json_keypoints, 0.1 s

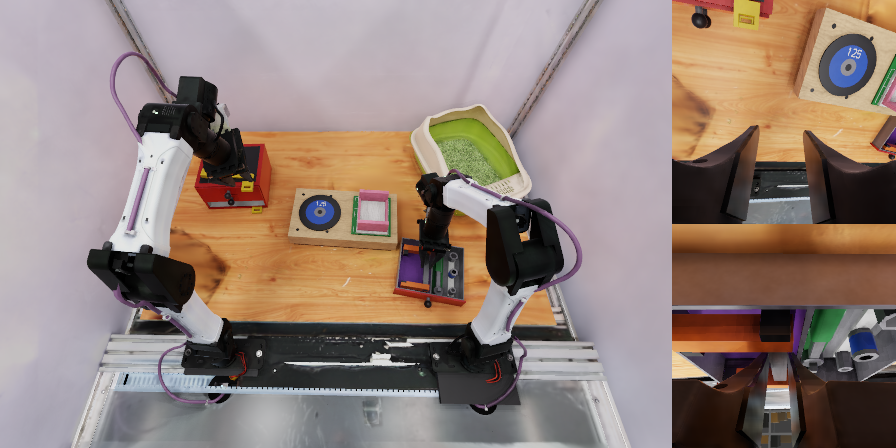R 239 -220 39, -20 2 -98, -16 -99 2, 14. L 347 254 272, 43 -11 -90, 18 -96 20, 39. Camera -115 11 854, 50 2 -86, 2 -100 -2
{"right": {"points": [263.5, -221.8, 156.8, 242.2, -202.9, 39.0, 236.6, -236.3, 39.5]}, "left": {"points": [295.5, 266.4, 379.6, 352.5, 225.1, 278.0, 341.6, 282.3, 266.0]}}

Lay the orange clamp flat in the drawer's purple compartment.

{"right": {"points": [265.4, -221.8, 149.3, 244.2, -209.2, 31.5, 240.9, -228.9, 31.7]}, "left": {"points": [295.5, 266.4, 379.8, 352.6, 224.6, 278.3, 341.5, 282.7, 266.1]}}
